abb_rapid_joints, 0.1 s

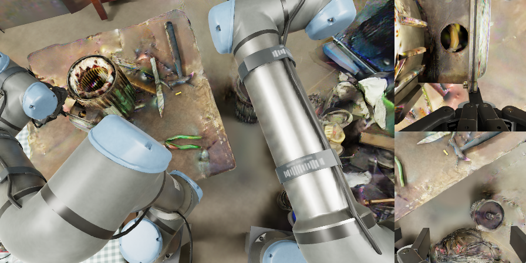R joints -65 -94 -84 -82 102 -58, 549 -28 362, 7 25 -97, 99 -12 4, 87. L joints -29 -93 -112 -64 90 -197, 347 548 153, 0 0 -100, -98 22 0, 0. Camera 81 -15 975, 29 12 -95, 14 -99 -8
T_ROB_R: MoveAbsJ [-65.4,-94.0,-83.8,-82.3,101.5,-58.5], vmax, fine, tool0;
T_ROB_R: g_MoveTo 87.4;
T_ROB_L: MoveAbsJ [-29.0,-93.3,-112.3,-64.3,89.9,-196.9], vmax, fine, tool0;
T_ROB_L: g_MoveTo 0.0;

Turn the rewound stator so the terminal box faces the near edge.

T_ROB_R: g_MoveTo 87.6;
T_ROB_L: MoveAbsJ [-28.8,-92.4,-113.2,-64.5,89.7,-197.2], vmax, fine, tool0;
